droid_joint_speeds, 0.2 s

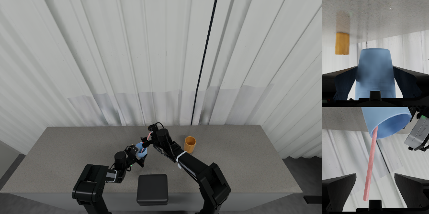R joints 31 97 66 9 -15 17, 420 51 308, 62 67 -41, -56 74 36, 71. L joints -10 105 30 49 30 15, 385 94 169, 68 -63 -38, 68 73 0, 71. Camera -48 -29 1043, 70 -3 -71, -6 -100 -3

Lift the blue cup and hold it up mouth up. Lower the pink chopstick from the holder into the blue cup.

[-0.08, -0.44, -0.29, -0.16, -0.08, -0.02, 0.15, 0.00, 0.00, 0.00, 0.00, 0.00, 0.00, 0.34]
